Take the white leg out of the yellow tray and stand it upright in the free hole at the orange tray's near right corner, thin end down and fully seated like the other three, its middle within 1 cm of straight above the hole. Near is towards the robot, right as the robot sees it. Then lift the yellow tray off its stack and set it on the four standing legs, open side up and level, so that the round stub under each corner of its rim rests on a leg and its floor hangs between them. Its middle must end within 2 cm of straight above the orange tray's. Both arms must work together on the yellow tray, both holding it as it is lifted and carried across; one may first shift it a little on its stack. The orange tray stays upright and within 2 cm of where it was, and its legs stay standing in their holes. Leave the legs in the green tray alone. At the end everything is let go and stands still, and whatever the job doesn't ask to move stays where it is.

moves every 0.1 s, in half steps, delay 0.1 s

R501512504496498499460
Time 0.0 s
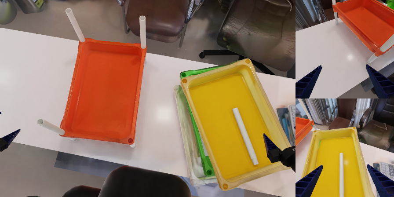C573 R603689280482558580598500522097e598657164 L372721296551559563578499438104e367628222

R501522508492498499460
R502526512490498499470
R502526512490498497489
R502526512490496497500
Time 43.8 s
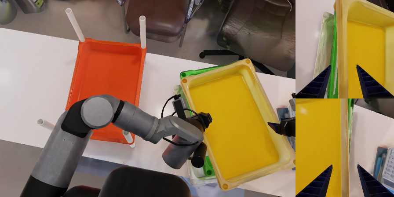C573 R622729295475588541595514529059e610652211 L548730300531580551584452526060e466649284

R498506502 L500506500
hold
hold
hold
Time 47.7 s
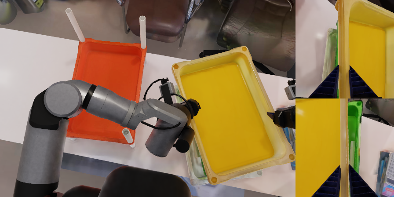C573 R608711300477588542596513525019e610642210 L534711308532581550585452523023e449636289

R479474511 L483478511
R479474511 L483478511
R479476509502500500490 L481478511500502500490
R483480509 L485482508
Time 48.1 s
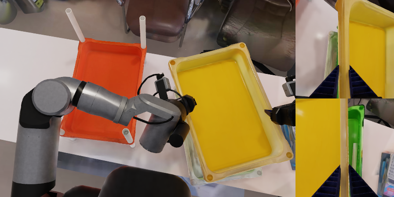C573 R605707301477588542596514524019e610641211 L531707310532581550585452522023e444634290

R483478511 L485484508
R479476511502500500490 L483482509
R477476511 L481480511500502500490
R477476511502500500490 L481480511
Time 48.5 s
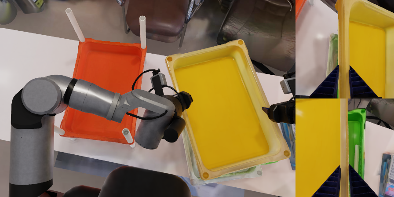C573 R601704302477588542596514523019e610640211 L528704311532581549585452522023e441632290

R477474511 L481478511
R477474511502500500490 L481480511502502500490
R477476511 L481480511
R481482509 L485484508
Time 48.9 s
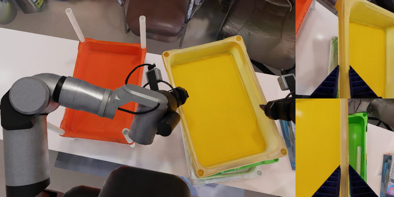C573 R598699303478588542597513522019e610639212 L524700314533580549585452520023e436630290

R481482509502500502490 L483486509500502498490
R477480511 L481484511
R475478512502502500490 L479482511
R475476512 L477482511500502500490
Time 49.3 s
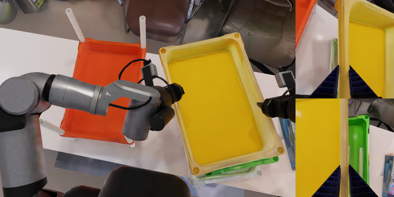C573 R593696305479588543597514521019e609639214 L520696316534580549585452519023e430628289

R475476512 L479482511
R477478511 L479482511
R475478510502500500490 L479482511500502500490
R479482509 L483486509
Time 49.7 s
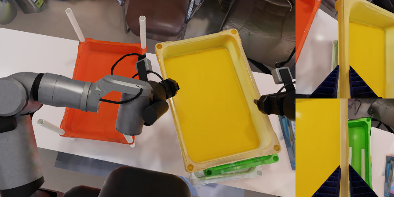C573 R590693306479588543597514520019e609639216 L516693318535580548586452518023e426627289

R481482511 L483488509
R477480511500500502490 L481486511498502500490
R475478512 L478482513
R475478512502502500490 L478482513
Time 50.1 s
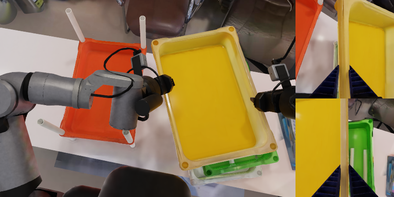C573 R586690307479588542597514519019e608639218 L513690320535581547586452517023e422626288

R475478512 L478484513500502500490
R475478512 L478484513
R475478512502500502490 L480484513
R481482509 L483488509
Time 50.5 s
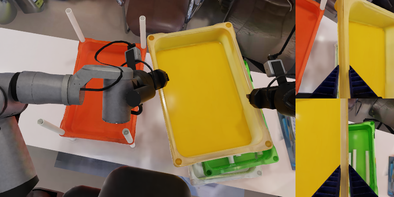C573 R581686308480588543598514517019e608639221 L509686322536581547587452516023e417624286

R479482509504502499490 L481488511500502500490
R473480510 L478486513
R473480512 L477486511
R473480512502500502490 L477488511500500498490
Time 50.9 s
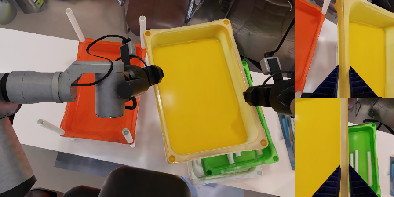C573 R577683309481588544598514516019e607638224 L504683324536581547587453514023e413624285

R473480512 L476486514
R473480510502502500490 L476486514500502500490
R473480510 L478486513
R479482509 L481490511
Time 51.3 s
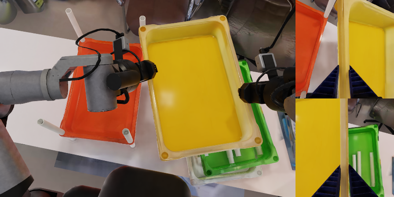C573 R573680311482588544598513514019e606638227 L500680327537580546587452512023e409623283

R477484509502500502490 L481490511498502498490
R473482510 L475490512
R471480512502502500490 L474488514
R471480512 L476488514500502500490
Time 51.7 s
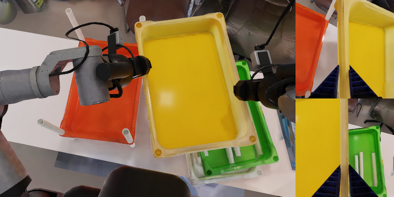C573 R569678312482588544598514512019e604638230 L497678329538580545587452511023e406623282

R471482510 L476490514
R471482510502502502490 L475490512
R471482510 L473490512500502500490
R477484509 L479492511
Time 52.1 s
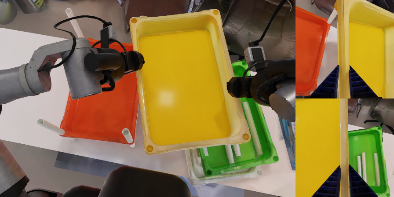C573 R564676313483588544598514510019e602637234 L492675331539580545587452509023e403623280

R477484509504500499490e493484507 L479494511
R473484510502502500490e491482509 L475492512498502500490
R469482509 L473492512
R469484511502502502490 L473492512
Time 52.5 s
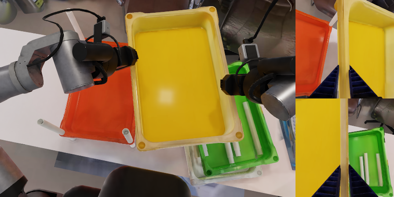C573 R559674314484588544599514509019e601635236 L488673334540580544588452508023e400623278

R469484511 L473492512500502500490
R469484509504502501490 L473492512
R469484509 L473492512498502500490
R477486507 L479496509
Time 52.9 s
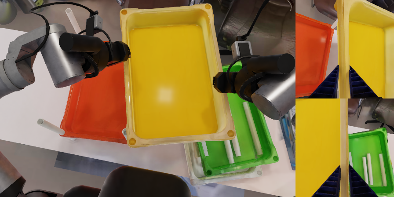C573 R554672314484588545599514507019e598634239 L483671336540581543588453506023e397623277

R475486510502502500490e489480510 L479498509498500498490
R471486508e486478512 L473498510500502498490
R469486511 L471496512
R469488509502502502490 L471496512498502500490
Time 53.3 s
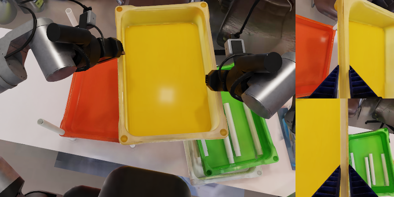C573 R549670315485588545599514506019e596631242 L478670338542580543588452504023e395624275

R467488509 L471496512
R467486509502502500490 L471494512500502500490
R469486509502502500490 L471496510
R477488507e490480503 L479498507
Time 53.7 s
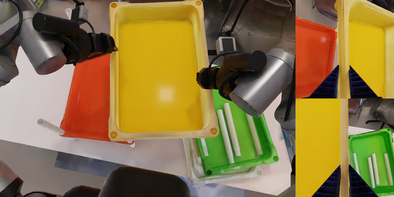C573 R543669316486588545599514503019e593630245 L473668340542580542588453502023e393624274

R477490507502502502490e490480503 L479500507498500500490
R473490508 L475500510498502500490
R467490509504502501490 L471500510
R467490509 L471500508498502500490
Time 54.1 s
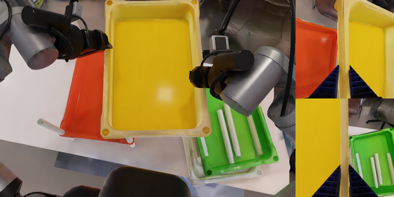C573 R538669317487588545599514501019e590628248 L469668342543581541588453501023e392624273

R467490507502502500490 L471500508
R467490507 L471500510498502498490
R467488509502502502490e481480509 L471500510
R475490508e486480504 L477500507
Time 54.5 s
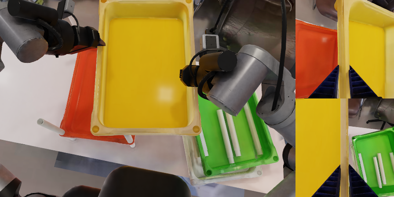C573 R532668317488588545599514499019e587627251 L463667344544581540588453499023e390625272

R475490508504502501490 L477500505500500500490
R469492507 L473502506
R465492507502502502490 L469504509498502500490
R467494507 L469504509
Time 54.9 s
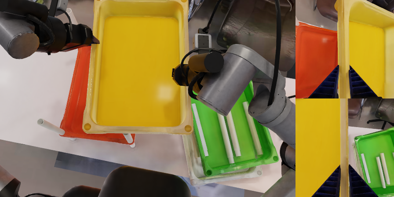C573 R527668318489588546599514497019e583625253 L459667346544581539588453497023e389625271

R467492507502502500490 L471502508498502500490
R467492507 L471502508
R467492507504502501490e479482507 L471504506500502500490
R475492506e484482502 L477504505
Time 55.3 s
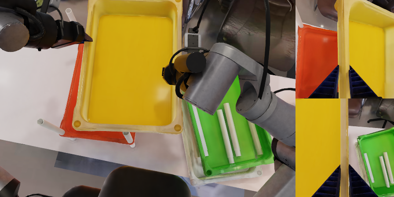C573 R521668318490588546599514495019e579623255 L453667348545581538588453495023e388626271

R475492506 L477504505
R469494507502502500490 L472506504498500500490
R465494507 L468506505
R467494507502502502490 L471504506498502500490
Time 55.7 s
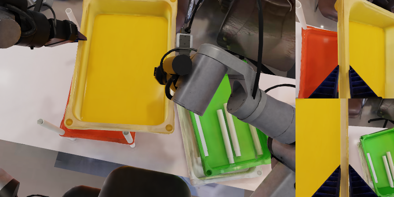C573 R516668318491588546599514494019e575622257 L449667349545581538588453494023e387626270

R469494507 L471504506
R469494507 L471504506
R466494505502502502490 L471506506498502498490
R473492506 L476504503
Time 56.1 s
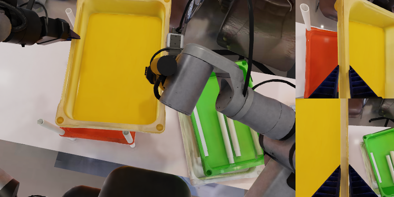C573 R510669318491588546599515492019e571621259 L443668351546581537588453492023e387627270

R475494506 L476506503
R471496506504502499490 L474506504
R466496505 L470506504498500500490
R466494505502502502490 L470504504
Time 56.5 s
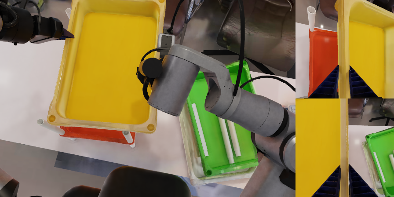C573 R505669319492588547599514491019e566621261 L438668352547581536588453492023e387628270

R469494507 L472504504498502500490
R471494506 L474506504
R475494506502502500490 L476506503
R475496506 L478506503
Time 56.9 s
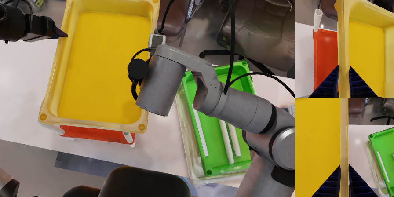C573 R500670319492588547598514490019e562620263 L434668353547581535588453491023e387628270

R479496505 L480506503500502500490
R480496505 L482504501
R480494505502502502490 L484504500
R482494505 L484504502
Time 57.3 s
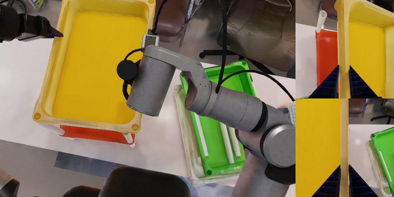C573 R496670319493588547598514489019e558620264 L430669353547581535588453489023e387628270

R485494506 L486504500
R487494506 L488504500
R486494504 L488504500
R486494504 L488504500
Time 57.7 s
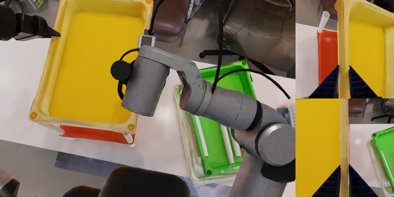C573 R494670319493588547598514488019e556620264 L428669354547581535588453489023e387629270

R487494506e487508506 L488504500
R487494506e489508506 L488504500
R488496504 L490506499
R488494504 L492504499498502500490
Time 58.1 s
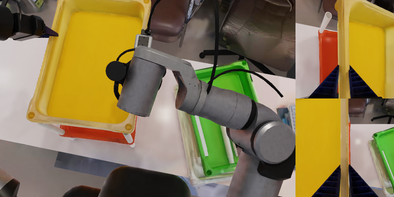C573 R492670319493588547598514488019e554621265 L427669354547581535588453489023e387629271

R488494504 L492504499
R488494504502502502490 L492502501
R490492503 L492502501
R491492505 L492502499
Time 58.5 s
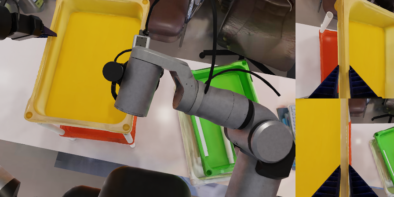C573 R491671319493588547598514487019e553621265 L425669354548581534588453488023e387629271

R491494505 L492504499
R489494506 L490504499
R489494506 L490504499
R491494505 L492504499
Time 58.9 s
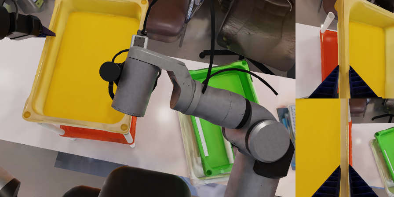C573 R489671319493588547598515487019e552621266 L424670354548581534588453488023e387629271

R495494505 L496504499
R495492505 L496502499
R497492505 L498502498
R497494505 L498502498
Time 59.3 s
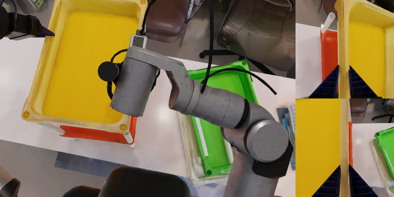C573 R489671319493588547598515487019e552621266 L424670354548581534588453488023e387629271

R497494505
R497494505
R497494505
R497494505
R497494505
R496494503
R496496503
R496496501
R496496501
R498496502
R498496502
R498496500
R496496501
R496496503
R498496502
hold
R498506502 L500510500
R496514503 L500518500
R496518501 L500522500
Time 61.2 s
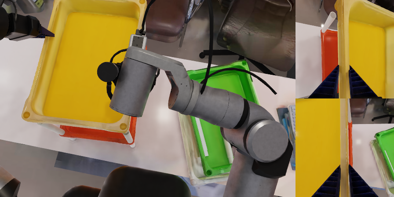C573 R489672319493588548598514487019e552621266 L423671354548581534588453489023e387630271

R496516501 L500518500
R496514501502500500490 L500516500
R496514503 L500514502502500498490
R498514502 L500512500
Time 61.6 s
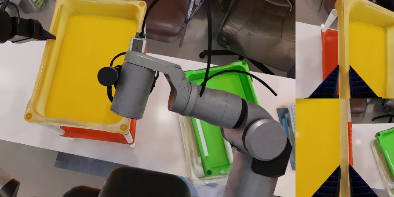C573 R489675320494587548598514487019e552623266 L423676354548581534587453489023e386631270

R498512500 L500510500
R498510500 L502508502
R498510500 L502506502
R498510500 L502506502
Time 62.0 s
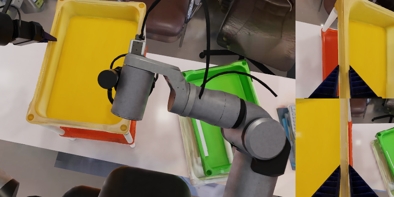C573 R489677320494587548598514487019e552623267 L423677354548581534587453489023e385632270

R498510500 L502506502
R498508500 L502504500
R498508500 L502504500
R498508500 L502504502
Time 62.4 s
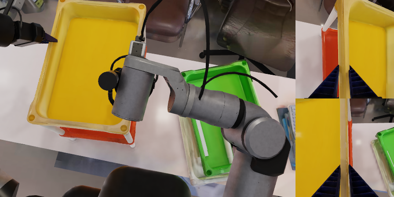C573 R489678320494587548598514487019e552624267 L423679354548581534587453489023e384632269

R498508500 L502504502
R498508502 L502504502
R500508500 L502504502
R500508500 L502504502
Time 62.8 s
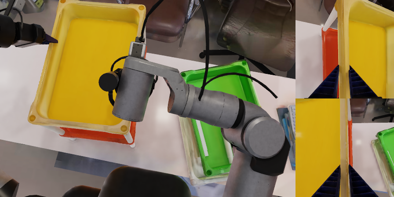C573 R488680320494587548598514487019e553625267 L423680354548581534587453489022e384632269

R498508500 L502504502
R498508500 L502504502
R498508500 L502504502
R498504500
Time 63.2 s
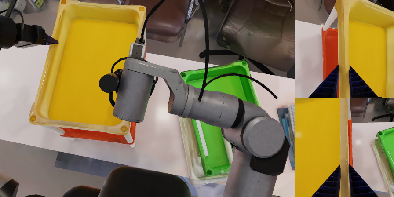C573 R488681320494587549598514487019e553625267 L423681354548581535587453489023e384633269

hold
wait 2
R500502500500500500540 L502500500500500500538
R500502500500500500540 L502500500500500500538
R502502500500500500534 L500500500500500500530
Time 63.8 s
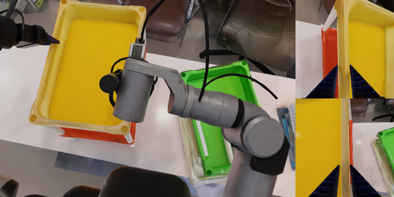C573 R488681320493587549598515487046e553625267 L423681354548580534587452489049e384633269

R502502500500500500514 L498498500500500500511
R504502499
R504502501
R504502501
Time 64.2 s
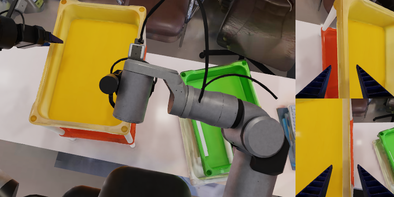C573 R488681320493587549598515488059e553625267 L423682354549580534587452489059e384633269

R506502501
R506502501
R504502501
R505492493 L495492495
R506484485 L490482487
R506476483 L488476486
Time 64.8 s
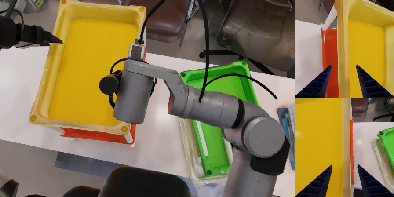C573 R488680318493587549598515488059e553625267 L422680353548581534587452489059e383632268

R506476483 L492476485
R506476483 L491478483
R505486489 L494486489
R505484489 L494486489
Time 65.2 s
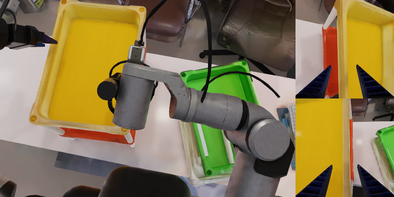C573 R488675315492587549598515488059e554622266 L420676350548580534587452489059e382630266

R506480483 L492482485
R506476483 L488476484
R506476483 L489478483
R506476483 L491476483
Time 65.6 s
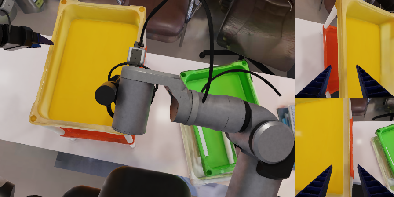C573 R488671311493587549598515488059e554620265 L418672347548581534587452489059e380629264

R505484489 L494486489
R506494497 L497494496
R506498499
R506500499
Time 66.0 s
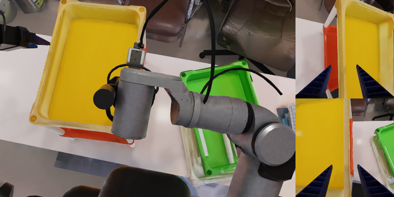C573 R488669310492587549598515488059e554619264 L418670346548580534587452489059e380628262

R506500499
R506500501
R504500501
R504500501
R506500501
